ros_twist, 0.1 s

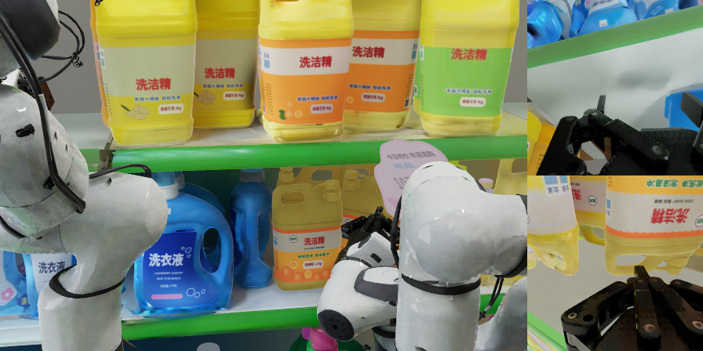R 476 -240 175, 91 -33 26, 35 93 -5, 0. L 351 452 385, 45 0 -89, 4 100 2, 87. Camera -826 -28 638, 96 2 -28, 2 -100 0

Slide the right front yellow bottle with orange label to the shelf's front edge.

right_twist: {linear: {x: 0.103, y: -0.033, z: 0.030}, angular: {x: -0.04, y: -0.14, z: 0.02}}
right_gripper: {position: 0.000}
left_twist: {linear: {x: 0.000, y: 0.000, z: 0.000}, angular: {x: 0.00, y: 0.00, z: 0.00}}
left_gripper: {position: 0.087}
